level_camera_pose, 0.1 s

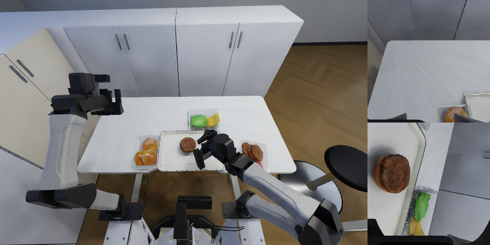R 109 626 417, -47 45 76, -24 -90 38, 54. L -322 478 451, 0 65 76, 100 0 0, 74. Camera 788, -2 78 62, 100 2 0
R527656354453545576476410538054 L420620363500565576600500500074

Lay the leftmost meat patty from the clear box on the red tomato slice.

done
